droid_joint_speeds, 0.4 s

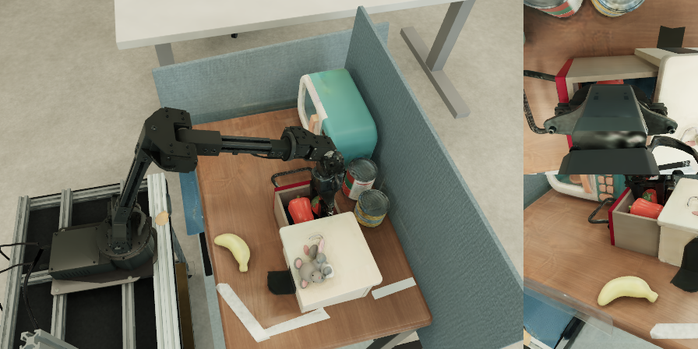R joints 3 26 -7 -7 67 1, 395 0 74, 2 -16 -99, 8 -98 16, 38. Camera 205 -381 801, 10 54 -83, 98 -17 0

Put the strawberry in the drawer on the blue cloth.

[0.00, -0.01, 0.00, 0.00, 0.00, 0.02, 0.55]
